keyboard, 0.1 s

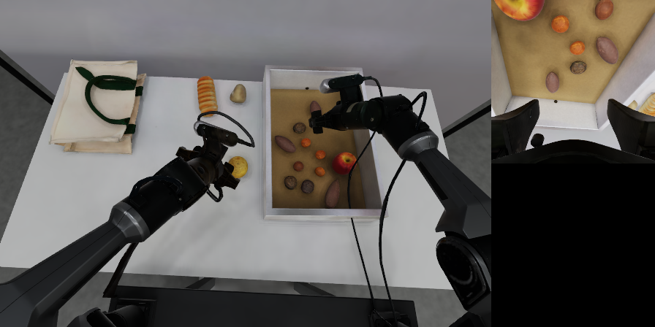R 220 573 339, -13 88 45, -98 -4 -21, 84. L -71 550 208, 10 87 48, -86 -16 48, 45. Camera 758, 0 94 35, 100 0 0

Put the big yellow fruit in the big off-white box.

R> a27 f2 s7 q5 l1 L> a29 r5 s7 q2
